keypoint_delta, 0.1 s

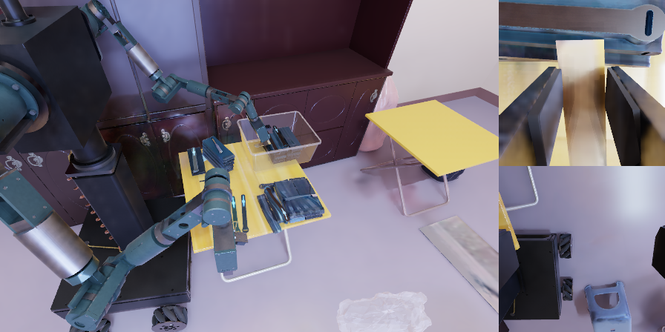R -58 625 318, 0 100 -1, 16 -1 -99, 80. L 78 802 1014, 34 93 12, 33 0 -94, 24. Camera 920, 0 69 72, 100 0 0

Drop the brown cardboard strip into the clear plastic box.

R500500500500500500500500500 L497531498493500523509500477
